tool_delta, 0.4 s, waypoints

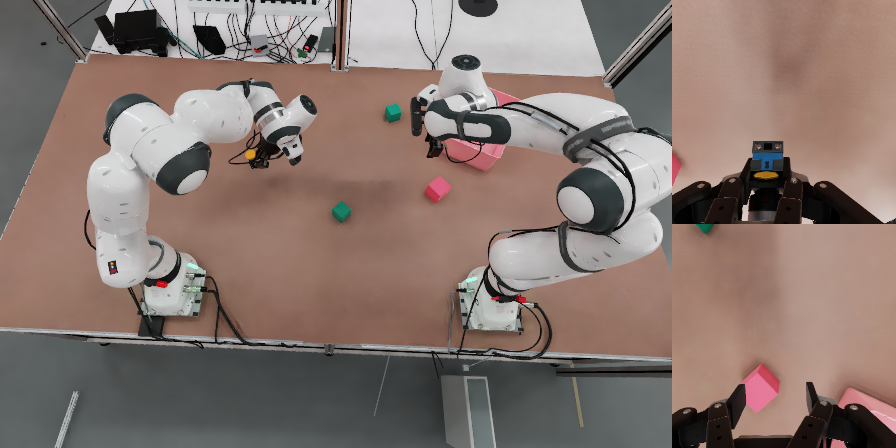R 331 978 696, 0 100 0, 2 0 100, 62. L -272 1094 710, -59 81 -5, 1 -5 -100, 29. Camera 1199, 2 92 39, 100 -2 0

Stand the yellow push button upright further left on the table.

R500500500500500500501 L516475567507484500471
